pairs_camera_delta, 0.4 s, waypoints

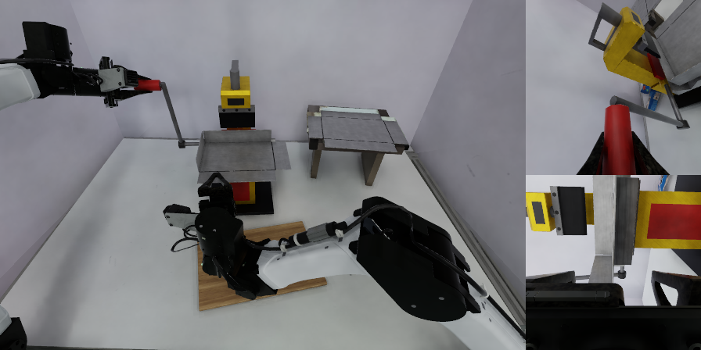R -100 36 597, -13 -65 75, 1 75 66, 84. L -280 -215 628, 81 -14 57, 2 98 21, 25. Camera 589, 1 -75 -66

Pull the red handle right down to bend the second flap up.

R: position x=+28 y=-25 z=+29 rotation rx=-0.1 ry=+3.3 rz=+2.9 grip=+1 | L: position x=-3 y=+4 z=+5 rotation rx=-0.7 ry=+0.8 rz=-0.1 grip=-25
